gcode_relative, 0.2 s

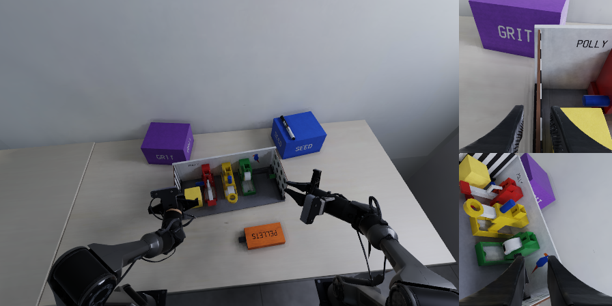R 281 -174 220, 64 71 -29, 61 -24 76, 19. L 333 213 130, 87 12 -47, 13 -99 -1, 24. Camera -77 17 874, 62 -1 -79, -6 -100 -3

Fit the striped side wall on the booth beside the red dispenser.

T1 G91 G1 X0.0 Y0.0 Z0.0 A0.0 B0.0 C0.0 S20.0
T2 G91 G1 X-6.8 Y0.9 Z3.9 A0.0 B0.0 C0.0 S25.2
